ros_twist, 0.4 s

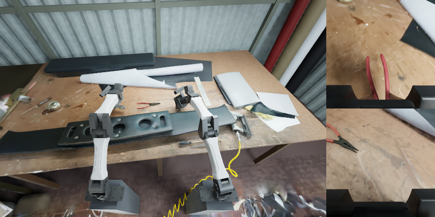R 604 -132 15, 45 51 -73, 68 -73 -9, 38. L 585 376 59, 38 64 -67, 89 -44 10, 33. Camera -110 -13 872, 63 1 -77, 0 -100 0

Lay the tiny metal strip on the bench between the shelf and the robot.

right_twist: {linear: {x: -0.002, y: -0.001, z: 0.002}, angular: {x: 0.01, y: 0.00, z: 0.00}}
right_gripper: {position: 0.040}
left_twist: {linear: {x: 0.001, y: -0.002, z: -0.060}, angular: {x: -0.03, y: 0.09, z: -0.01}}
left_gripper: {position: 0.000}
